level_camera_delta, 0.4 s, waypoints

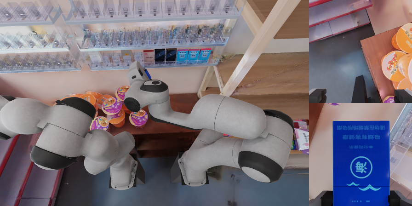R -51 617 548, 16 42 90, -48 -76 44, 53. L -704 759 335, 0 100 0, 31 0 95, 78. Camera 1104, -2 85 52, 100 2 0

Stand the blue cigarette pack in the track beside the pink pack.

R475448515515473445498 L500500500500500500500
